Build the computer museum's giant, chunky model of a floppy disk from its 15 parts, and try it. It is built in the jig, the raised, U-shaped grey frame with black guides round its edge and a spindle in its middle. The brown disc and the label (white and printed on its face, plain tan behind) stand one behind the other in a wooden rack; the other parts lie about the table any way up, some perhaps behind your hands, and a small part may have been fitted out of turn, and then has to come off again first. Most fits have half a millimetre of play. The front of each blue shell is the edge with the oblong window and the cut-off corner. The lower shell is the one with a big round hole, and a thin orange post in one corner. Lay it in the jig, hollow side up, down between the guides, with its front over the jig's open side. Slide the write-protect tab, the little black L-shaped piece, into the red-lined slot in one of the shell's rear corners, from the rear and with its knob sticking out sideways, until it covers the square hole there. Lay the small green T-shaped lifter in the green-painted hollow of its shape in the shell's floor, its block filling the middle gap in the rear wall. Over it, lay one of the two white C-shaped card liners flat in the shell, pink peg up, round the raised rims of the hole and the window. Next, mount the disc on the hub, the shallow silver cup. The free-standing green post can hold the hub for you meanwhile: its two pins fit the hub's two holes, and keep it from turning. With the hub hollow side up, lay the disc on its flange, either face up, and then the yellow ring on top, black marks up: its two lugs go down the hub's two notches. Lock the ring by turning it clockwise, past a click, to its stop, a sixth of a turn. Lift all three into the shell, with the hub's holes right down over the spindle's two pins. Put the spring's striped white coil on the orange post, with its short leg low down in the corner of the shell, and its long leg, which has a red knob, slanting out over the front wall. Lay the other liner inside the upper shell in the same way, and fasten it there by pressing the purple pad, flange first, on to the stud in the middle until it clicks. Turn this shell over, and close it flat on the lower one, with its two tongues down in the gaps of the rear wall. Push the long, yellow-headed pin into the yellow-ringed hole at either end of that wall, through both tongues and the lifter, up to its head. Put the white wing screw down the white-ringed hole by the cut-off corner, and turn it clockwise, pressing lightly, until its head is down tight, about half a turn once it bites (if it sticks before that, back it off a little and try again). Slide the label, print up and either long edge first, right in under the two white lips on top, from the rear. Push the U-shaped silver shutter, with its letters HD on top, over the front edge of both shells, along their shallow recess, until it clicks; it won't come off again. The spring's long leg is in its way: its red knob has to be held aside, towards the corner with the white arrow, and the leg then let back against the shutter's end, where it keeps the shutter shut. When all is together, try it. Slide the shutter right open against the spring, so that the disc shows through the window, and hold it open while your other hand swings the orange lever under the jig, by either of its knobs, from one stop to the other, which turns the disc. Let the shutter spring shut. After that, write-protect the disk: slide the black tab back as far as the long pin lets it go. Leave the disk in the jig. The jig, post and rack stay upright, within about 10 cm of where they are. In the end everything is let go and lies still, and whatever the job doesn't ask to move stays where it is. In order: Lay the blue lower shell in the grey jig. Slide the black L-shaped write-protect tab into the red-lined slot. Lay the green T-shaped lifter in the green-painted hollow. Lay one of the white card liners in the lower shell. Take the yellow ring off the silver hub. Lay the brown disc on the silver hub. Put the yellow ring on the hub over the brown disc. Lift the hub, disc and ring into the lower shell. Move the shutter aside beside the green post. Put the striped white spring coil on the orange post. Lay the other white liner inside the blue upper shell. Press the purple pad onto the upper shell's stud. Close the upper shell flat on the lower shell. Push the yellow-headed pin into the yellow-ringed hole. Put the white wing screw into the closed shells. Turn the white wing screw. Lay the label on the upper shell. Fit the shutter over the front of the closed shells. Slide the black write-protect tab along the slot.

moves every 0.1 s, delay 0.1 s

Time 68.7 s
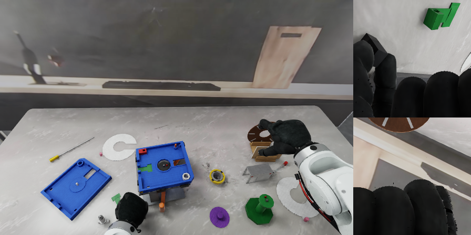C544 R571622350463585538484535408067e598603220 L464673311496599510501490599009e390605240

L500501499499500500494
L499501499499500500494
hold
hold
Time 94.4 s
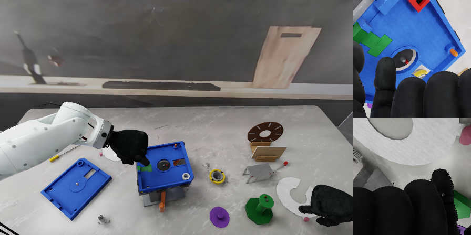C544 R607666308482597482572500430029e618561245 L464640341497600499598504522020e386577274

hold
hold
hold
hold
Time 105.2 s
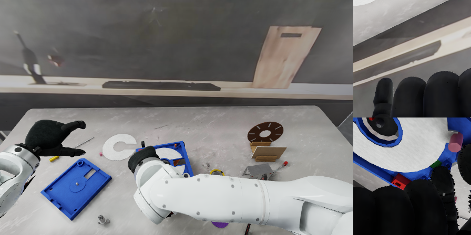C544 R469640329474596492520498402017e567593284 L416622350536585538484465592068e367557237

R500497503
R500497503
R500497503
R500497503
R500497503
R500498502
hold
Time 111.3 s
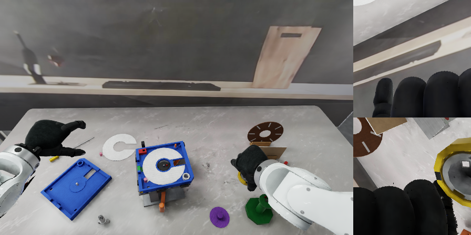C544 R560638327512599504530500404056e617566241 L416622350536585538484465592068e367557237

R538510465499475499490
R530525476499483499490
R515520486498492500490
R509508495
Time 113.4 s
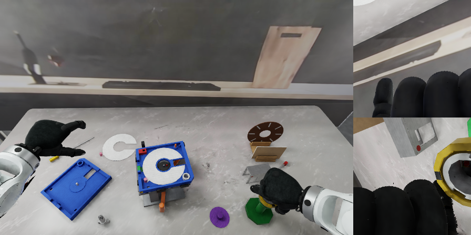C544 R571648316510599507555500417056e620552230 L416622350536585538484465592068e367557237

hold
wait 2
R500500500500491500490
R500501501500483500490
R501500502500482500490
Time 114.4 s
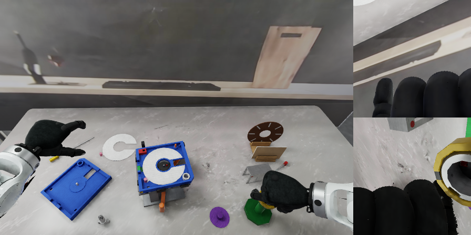C544 R569648316507599510584500445056e620555232 L416622350536585538484465592068e367557237

R502500503500482500490
R502500503500482500490
R502500503500482499490
R502500503500482499490
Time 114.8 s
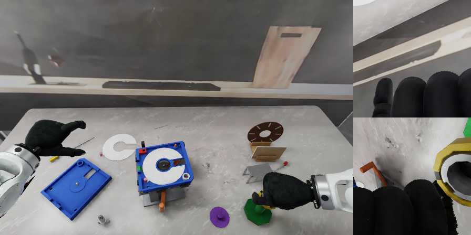C544 R569648317504599512596500471056e619560236 L416622350536585538484465592068e367557237

R501500503500482500490
R501500503500483500490
R501499503500483500490
R501499502500482500490
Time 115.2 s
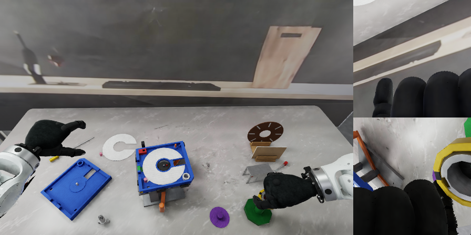C544 R569648317500599512600500498056e618565242 L416622350536585538484465592068e367557237

R501500502500482500490
R501500503500490500490
R501500503
R502499502
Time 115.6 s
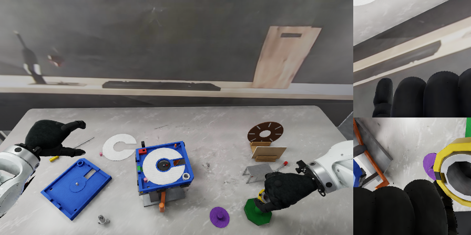C544 R568648317498599512599501514056e616569247 L416622350536585538484465592068e367557237

R502499501
R502500501
R502500501
R502500501
R502500501
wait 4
R500499500500496499490
R499499500500493500490
R497497501500496500490
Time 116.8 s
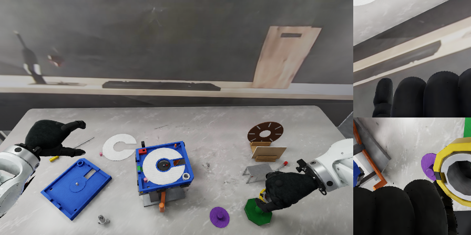C544 R569648317498599512598500518056e616569247 L416622350536585538484465592068e367557237

R497495501
R498495500
R498497500
R498498500
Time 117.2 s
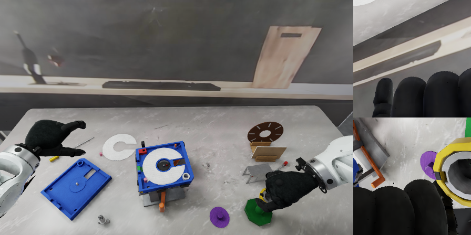C544 R569647317499599512598499519056e616569248 L416622350536585538484465592068e367557237

R497498500
R497498500
R498499500
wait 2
R499500500500496501490
R499502500500493501490
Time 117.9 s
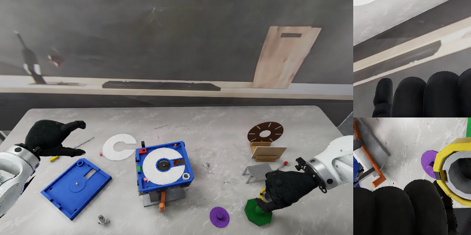C544 R568647317498599512598500521056e616569249 L416622350536585538484465592068e367557237

R499502501500496500490
hold
hold
hold
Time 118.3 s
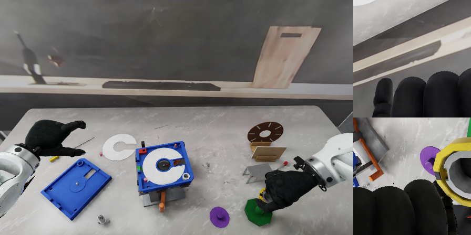C544 R568647317497599512597500525056e615570250 L416622350536585538484465592068e367557237

R500501500500503500490
R500501500500507500490
R500501498500505500490
R499501498
hold
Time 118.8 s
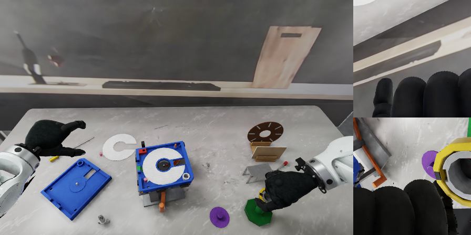C544 R568647317498599512598500519056e616569248 L416622350536585538484465592068e367557237

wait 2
R499500499
R499500498
R499498498
R499497499
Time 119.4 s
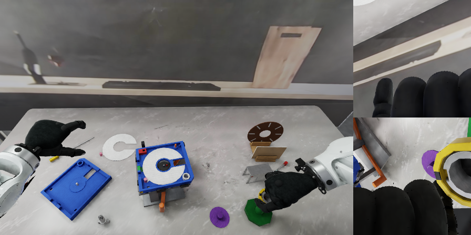C544 R568647317498599512598500519056e616569248 L416622350536585538484465592068e367557237

R499498500
hold
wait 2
R500495500500498500490
R500491500500497500490
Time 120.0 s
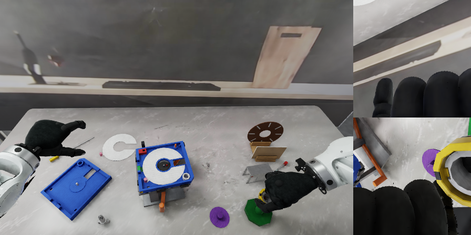C544 R568646316498599512598500520056e616568247 L416622350536585538484465592068e367557237

R500484500
R500480500
R500486500
R499495500
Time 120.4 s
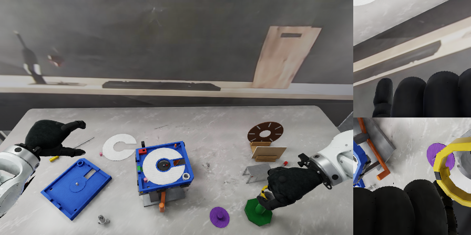C544 R568640316498599512598500521056e617566247 L416622350536585538484465592068e367557237

hold
hold
R523497501498515504490
R546495501496530508490
R565507500496538504490
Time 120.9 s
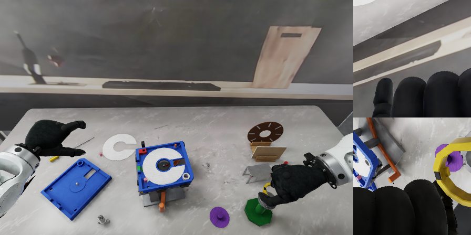C544 R575638318493599511600507500056e618563242 L416622350536585538484465592068e367557237

R563517498497538501490
R558534495497536498490
R554547495497534495490
R544558494497529494490
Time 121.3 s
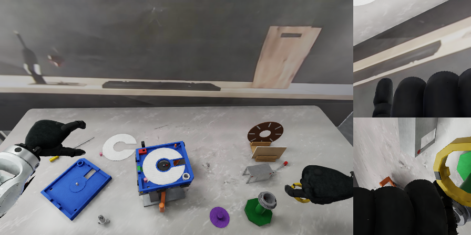C544 R599648319499599512586507449056e620558235 L416622350536585538484465592068e367557237

R537562493497525493490
R522558494497516495490
R511550494498508497490
R505528497499503499490
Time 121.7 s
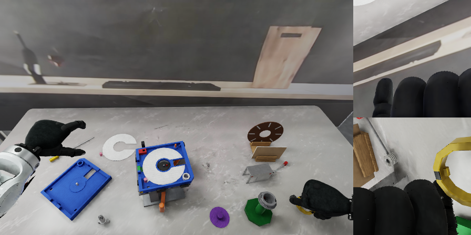C544 R609670318508599509571500429056e619564236 L416622350536585538484465592068e367557237

R503511497
R503502499
hold
hold
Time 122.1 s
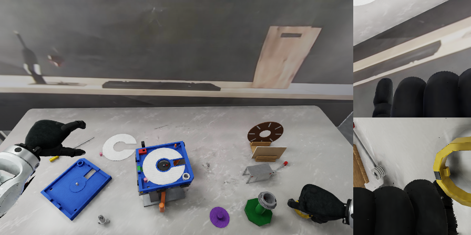C544 R609672318509599508570499429056e618567238 L416622350536585538484465592068e367557237

hold
R500503500
R500506500
R500508500
R500506499
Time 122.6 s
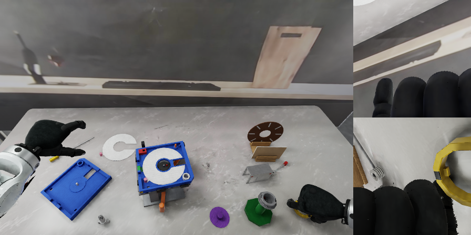C544 R609673318508599508570500429056e618568238 L416622350536585538484465592068e367557237

R501505499
R501505499
R501505499
R501505499
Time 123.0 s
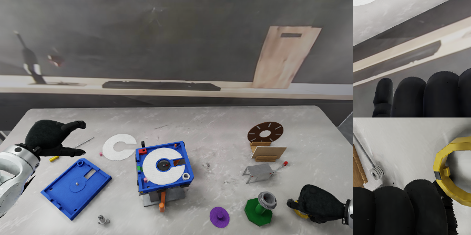C544 R609673318508599508571500429056e618568238 L416622350536585538484465592068e367557237

R501505499
R501505499
R501505499
R501505499
R501505499500501499514
R501505499500501499505
R501505498
R500506495
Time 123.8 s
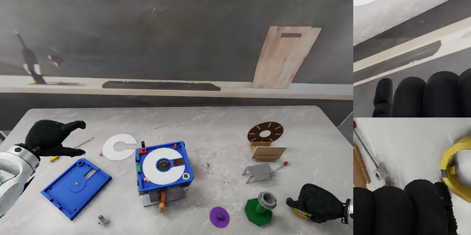C544 R610673319508599510570501429060e618568238 L416622350536585538484465592068e367557237

R500506496
R501505494
R501504495
R502503496499500499509
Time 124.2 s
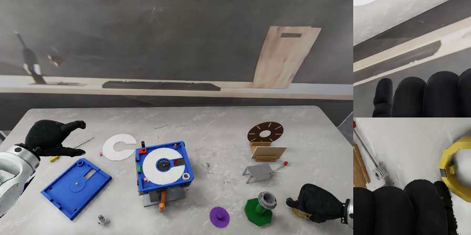C544 R609673319508599510570501429058e618568238 L416622350536585538484465592068e367557237

R503503497499500499509
R504503497498500499505
R504503497
R504493497
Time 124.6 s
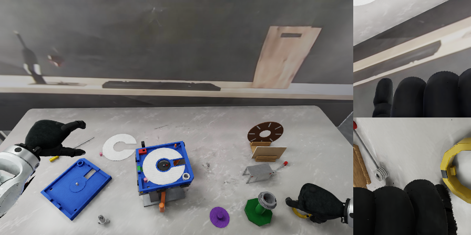C544 R610673319508599509570501429064e618568238 L416622350536585538484465592068e367557237

R503483497
R501475500
R498473502
R499483502
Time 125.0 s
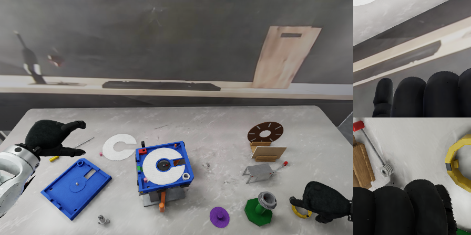C544 R611666318509599507570499429065e619563236 L416622350536585538484465592068e367557237

R499494501
hold
hold
hold
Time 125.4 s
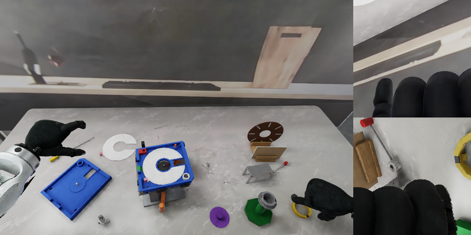C544 R611664318509599508570499429065e620561235 L416622350536585538484465592068e367557237

R493484525500509502460
R487468550500517503460
R481455564502517503480
R480454562501516503500
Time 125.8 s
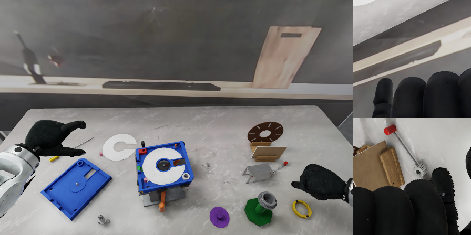C544 R608655333508600504555499416024e619562238 L416622350536585538484465592068e367557237

R481454561501516503500
R481453563501516503500
R480455564501516503500
R481457565502517503500
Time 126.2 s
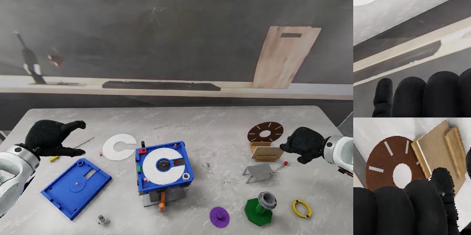C544 R601639357505600501533500406024e616567247 L416622350536585538484465592068e367557237

R482464568501519504500
R482469570501520504500
R485491559501517503500e464524549
R489511545501514502500e463522540
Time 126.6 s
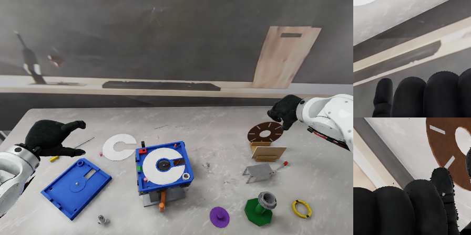C544 R593628383502600502508501400024e607574264 L416622350536585538484465592068e367557237

R497516521500508502500
R501506506
R504499501
R501499501
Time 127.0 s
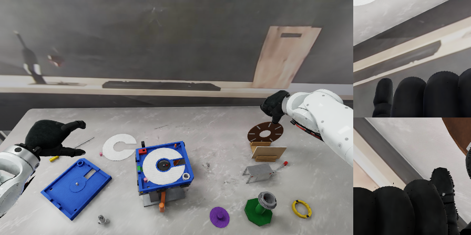C544 R592633388500600501501501400024e600579272 L416622350536585538484465592068e367557237

hold
R501499501
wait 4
R499508501
R498515501499501500500
R498516499
R499515498
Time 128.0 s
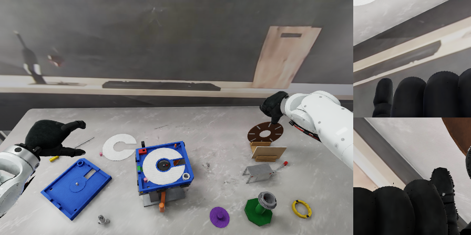C544 R592635389500600501500501400024e599579272 L416622350536585538484465592068e367557237

R500513499
R499513498
R499512498
R500509498
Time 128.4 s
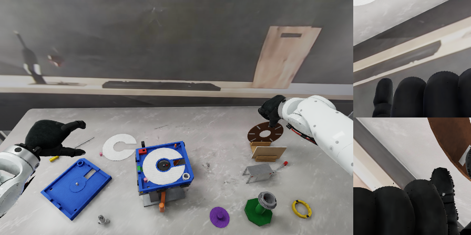C544 R592639389500600501500501400024e598581273 L416622350536585538484465592068e367557237

R499507499500500500490
R497506499500500500490
R495507499499500500490
R495507499499500500494
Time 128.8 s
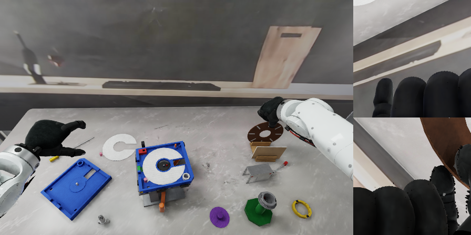C544 R591641389500600501500501400007e597582273 L416622350536585538484465592068e367557237

R498505499500500499495
R500504498
R499504498
R500503498
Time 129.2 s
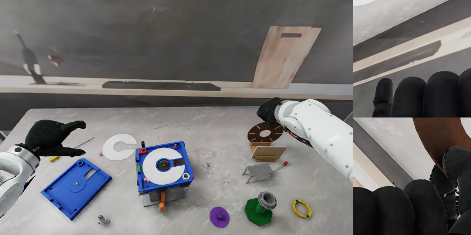C544 R590642389500600502500502400001e597582273 L416622350536585538484465592068e367557237

R500503498
R500503498
R500503498
R500503498
R500503498
R500503498
R500503499
R500503499
R501503498
R501496499
R500489499
R500479500
R499470503
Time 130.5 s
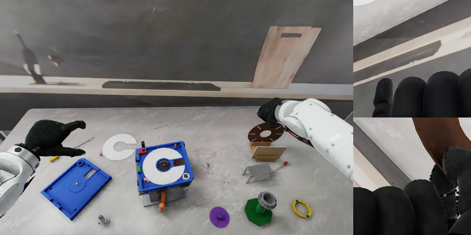C544 R591640388501600500500500400000e598581273 L416622350536585538484465592068e367557237

R499467504
R499468504
R499478503
R498488503
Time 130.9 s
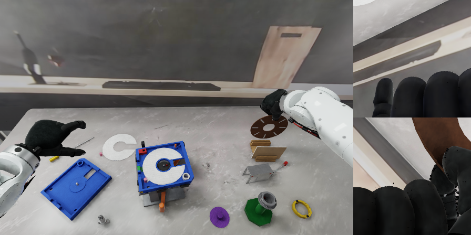C544 R591630389501600501500501400000e600578272 L416622350536585538484465592068e367557237

R498495502
R499496501
R499496501
R499496502
R499497502
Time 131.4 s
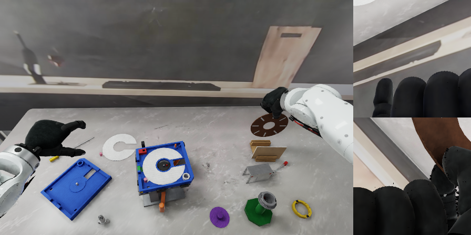C544 R590629389501600501500501400000e600578272 L416622350536585538484465592068e367557237

R500498501
hold
hold
R500486500
R500472500
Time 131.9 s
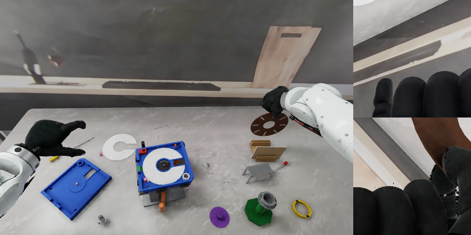C544 R590628388501600500500500400000e600577272 L416622350536585538484465592068e367557237

R498463485493509510500
R497464468486519520500
R498468461484523523500
R497474459483523523500
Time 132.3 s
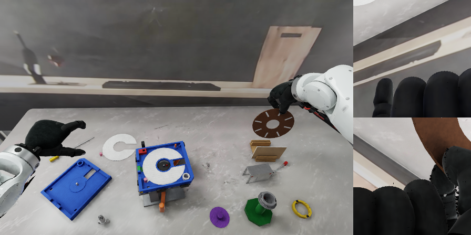C544 R589615377475596486479480404000e603574270 L416622350536585538484465592068e367557237

R497484456483523523500
R498489455483523523500
R499497453482523523500
R499502453482523524500
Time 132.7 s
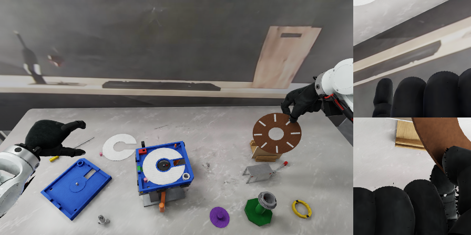C544 R587609359438575478463447424000e608573262 L416622350536585538484465592068e367557237

R499511452481523523500
R499516452481524523500
R499524451480524523500
R500529450480523523500
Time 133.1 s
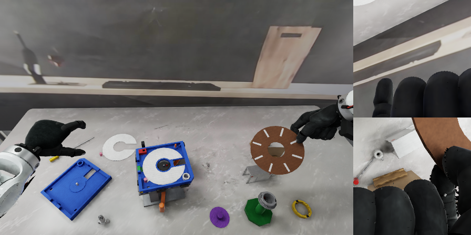C544 R585613342412546486466420450000e613572251 L416622350536585538484465592068e367557237

R500537450480523523500
R501542450480523522500
R501550450479523522500
R500555450478523522500e498511465
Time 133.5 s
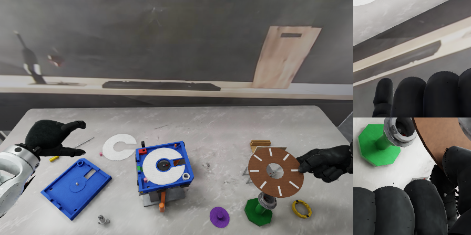C544 R583627322401506514492401486000e617572234 L416622350536585538484465592068e367557237

R502553465485515513500e493524478
R502546482493507506500
R501523496498503502500
R500508499
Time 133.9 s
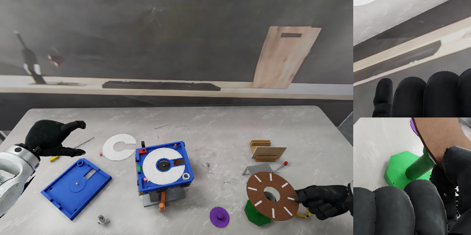C544 R583644313404497528504400500000e616577228 L416622350536585538484465592068e367557237

hold
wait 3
R501507500500498499500
R501512500
R500511501500498501500
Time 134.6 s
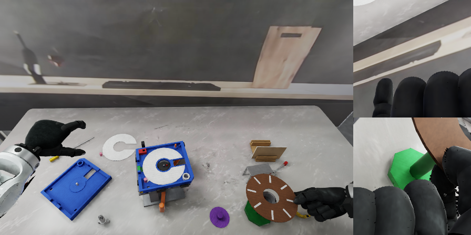C544 R584646313404498527503400500000e615579229 L416622350536585538484465592068e367557237

R500509500
R500508501
R499508500
R499508499
